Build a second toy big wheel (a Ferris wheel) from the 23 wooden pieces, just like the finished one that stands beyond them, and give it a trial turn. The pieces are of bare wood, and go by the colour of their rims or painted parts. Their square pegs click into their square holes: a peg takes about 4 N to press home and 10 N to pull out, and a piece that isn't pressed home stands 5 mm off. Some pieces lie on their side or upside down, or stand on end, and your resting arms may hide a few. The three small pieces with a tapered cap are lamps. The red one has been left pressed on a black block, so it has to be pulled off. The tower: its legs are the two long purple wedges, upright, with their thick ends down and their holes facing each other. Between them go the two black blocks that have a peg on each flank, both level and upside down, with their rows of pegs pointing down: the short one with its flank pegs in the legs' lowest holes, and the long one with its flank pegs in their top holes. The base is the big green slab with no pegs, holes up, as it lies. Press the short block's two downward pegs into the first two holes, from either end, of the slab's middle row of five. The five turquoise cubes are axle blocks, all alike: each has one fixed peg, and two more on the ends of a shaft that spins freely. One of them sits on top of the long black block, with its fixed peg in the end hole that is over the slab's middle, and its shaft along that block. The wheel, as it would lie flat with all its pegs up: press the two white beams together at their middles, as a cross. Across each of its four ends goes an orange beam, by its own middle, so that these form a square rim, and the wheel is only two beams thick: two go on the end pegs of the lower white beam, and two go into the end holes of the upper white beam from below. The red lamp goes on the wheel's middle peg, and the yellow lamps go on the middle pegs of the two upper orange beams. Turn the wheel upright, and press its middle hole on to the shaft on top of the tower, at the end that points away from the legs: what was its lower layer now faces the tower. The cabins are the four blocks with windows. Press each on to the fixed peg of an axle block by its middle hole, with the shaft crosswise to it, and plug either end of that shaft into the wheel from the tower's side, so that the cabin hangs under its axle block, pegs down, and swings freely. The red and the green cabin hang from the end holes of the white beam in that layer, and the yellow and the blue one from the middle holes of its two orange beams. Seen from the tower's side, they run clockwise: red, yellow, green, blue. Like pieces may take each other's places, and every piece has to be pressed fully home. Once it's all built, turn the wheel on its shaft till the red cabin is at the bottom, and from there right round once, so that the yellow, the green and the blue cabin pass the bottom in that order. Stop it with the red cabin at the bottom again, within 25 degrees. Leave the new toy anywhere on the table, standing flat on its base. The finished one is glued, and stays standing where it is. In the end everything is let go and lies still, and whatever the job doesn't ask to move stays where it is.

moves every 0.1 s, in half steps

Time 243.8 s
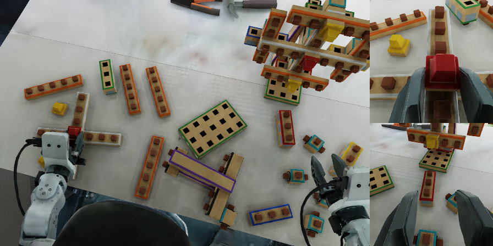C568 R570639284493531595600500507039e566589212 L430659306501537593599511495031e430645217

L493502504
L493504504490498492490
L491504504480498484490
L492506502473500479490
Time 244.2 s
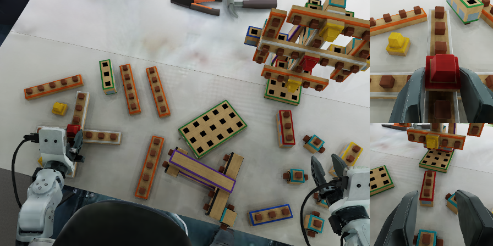C568 R570639284493531595600500507039e566589212 L429660307503543590600505495031e429645220

L494504499473500479490
L495502497482500485490
L499500494490500494490
L499498496
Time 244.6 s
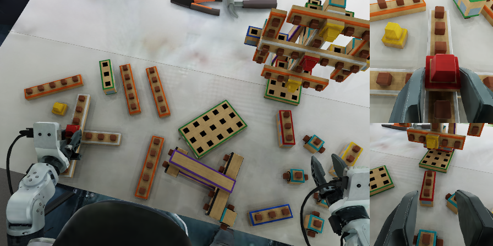C568 R570639284493531595600500507039e566589212 L429660307506550586600497495031e427646225

hold
hold
hold
hold
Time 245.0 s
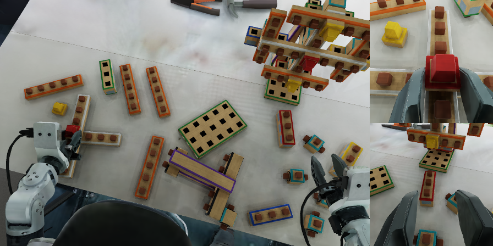C568 R570639284493531595600500507039e566589212 L429660306506551586600497494031e427645225

L500504498498500500490
L499510496
L499518494494500499490
L500526490489500498490
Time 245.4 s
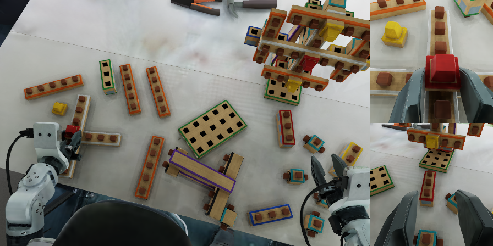C568 R570639284493531595600500507039e566589212 L429660306507551586600497494031e427645224

L499538486485498499490
L498546482482498500490
L498544482484498500490
L498536484485500499490
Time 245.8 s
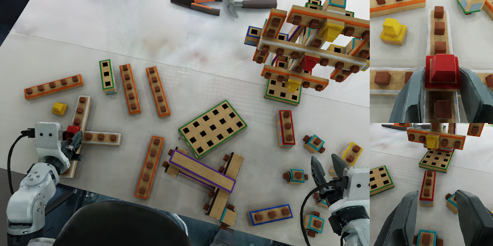C568 R570639284493531595600500507039e566589212 L429662307507552585600497494031e427645225

L498534484485498499490
L498516492494500499490
L500496500504500499490
hold
L500504498
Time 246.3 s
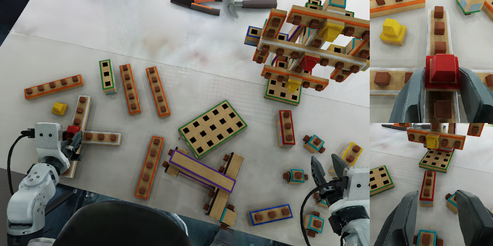C568 R570639284493531595600500507039e566589212 L429662307507551586600497494031e427645224

L499506496
L499506496
L499506496
L500506498
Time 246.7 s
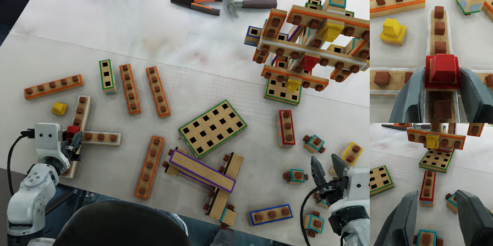C568 R570639284493531595600500507039e566589212 L429662306507551586600497494031e427645224

L500506498
L500506498
L500506498
L500504498498500500526
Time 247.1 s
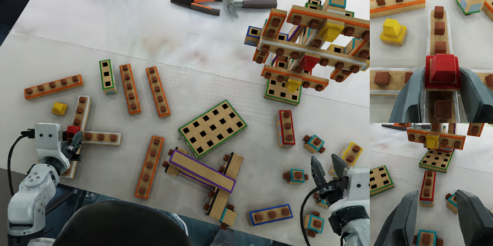C568 R570639284493531595600500507039e566589212 L429662306507551586600497494033e427645224

L500502498498500500526
L500498500500500500521
L501490504
L501460504
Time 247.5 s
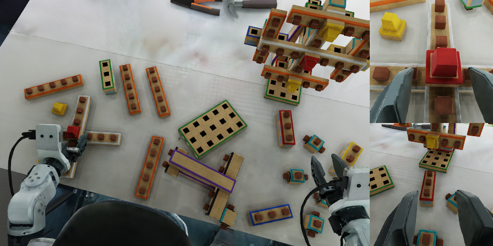C568 R570639284493531595600500507039e566589212 L428662306507553585600497494055e427645224

L501432504
L501440504
L500470500
L500490500
